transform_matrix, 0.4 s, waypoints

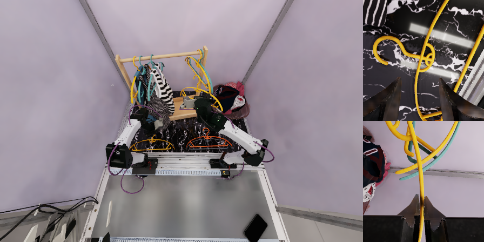R 312 -139 439, 99 -7 -14, 14 -6 99, 5. L 207 257 116, 9 -37 -92, -96 -29 2, 43. Camera -180 12 952, 52 1 -86, 1 -100 -1
right matrix: 0.073 0.139 0.988 0.312 0.996 -0.059 -0.066 -0.139 0.049 0.989 -0.142 0.439; gripper: 0.005
left matrix: 0.277 -0.957 0.091 0.207 -0.882 -0.291 -0.370 0.257 0.381 0.023 -0.924 0.116; gripper: 0.043

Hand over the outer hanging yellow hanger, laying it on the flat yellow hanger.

right matrix: -0.029 0.349 0.937 0.281 0.995 -0.085 0.062 -0.152 0.101 0.933 -0.344 0.371; gripper: 0.000
left matrix: 0.295 -0.935 0.195 0.218 -0.870 -0.348 -0.351 0.213 0.396 -0.066 -0.916 0.149; gripper: 0.044
